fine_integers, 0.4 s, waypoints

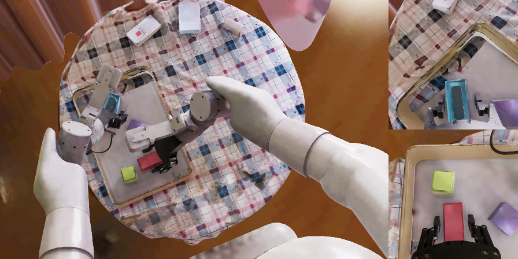R 428 52 26, -2 59 -81, 100 4 0, 46. L 575 102 36, 47 -36 -81, -69 -72 -8, 49. Camera 129 75 1264, 25 -11 -96, -39 -92 0
42768,5189,2571,-18209,-18856,-5923,4595,57533,10170,3643,26190,-10944,8981,4897

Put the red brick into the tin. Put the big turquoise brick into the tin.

42775,5151,2555,-18295,-18866,-5926,5004,57556,10037,3674,26153,-10965,8974,4952
